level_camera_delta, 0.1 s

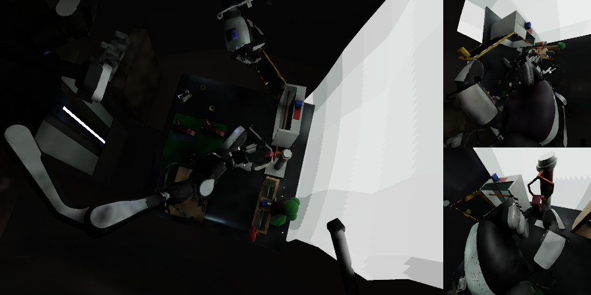R 135 1043 252, 87 43 -24, -26 -1 -97, 23, tips 19 96 72, 20 48 77, 16 74 8, 35 72 0, 52 73 -14. L 108 965 580, 31 95 1, 2 0 -100, 45, tips 32 -104 70, 30 -33 72, 21 -72 11, 36 -69 -3, 50 -67 -14. Camera 1162, 0 97 26, 100 0 0

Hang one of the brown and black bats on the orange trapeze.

R513502499500499499477t500500500 L500500500500500500506t500500500i500499500
